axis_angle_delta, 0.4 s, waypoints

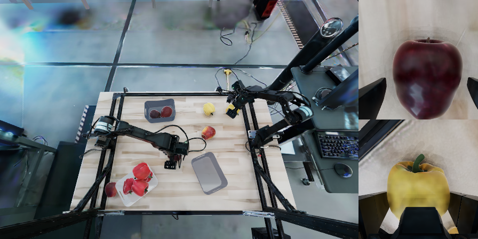R 229 -338 34, 9 12 -99, -80 60 0, 71. L -70 51 49, -1 -15 -99, -100 7 0, 80. Camera -254 15 932, 42 0 -91, 0 -100 -1

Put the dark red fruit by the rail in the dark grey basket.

right gripper: 3.0
left position: 0.0 -0.2 -1.9; rotation: 0.99 -0.02 0.15 0.4; gripper: 3.9
